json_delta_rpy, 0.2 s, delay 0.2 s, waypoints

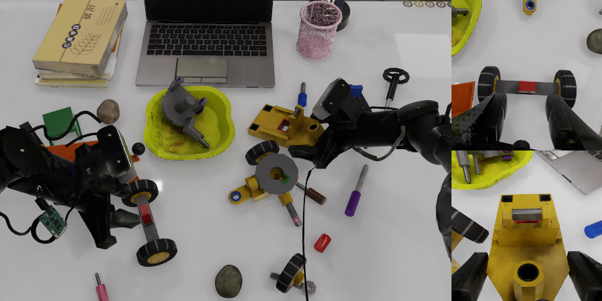R 507 -195 40, 41 65 -64, 84 -54 -2, 74. L 330 110 106, 17 -48 -86, -94 -33 -1, 36. Camera 6 -37 726, 56 -1 -83, -1 -100 0

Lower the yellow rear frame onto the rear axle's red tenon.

{"right": {"position": {"x": 0.5, "y": 1.5, "z": 17.6}, "rotation": {"roll": 1.4, "pitch": -1.2, "yaw": 0.5}, "grip": 0.37}, "left": {"position": {"x": -0.1, "y": -0.2, "z": -0.7}, "rotation": {"roll": 0.7, "pitch": 0.1, "yaw": -0.4}, "grip": 0.42}}
